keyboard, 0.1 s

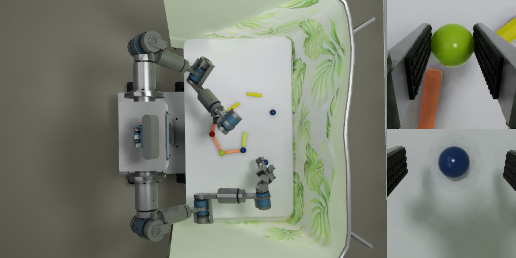R 442 1922 -189, 27 94 21, 61 0 -80, 74. L 188 1927 102, 5 96 29, 100 -5 -2, 33. Camera 1991, 2 100 0, 100 -2 0

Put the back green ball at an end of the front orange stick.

L> a4 w1 e2 j1 x10
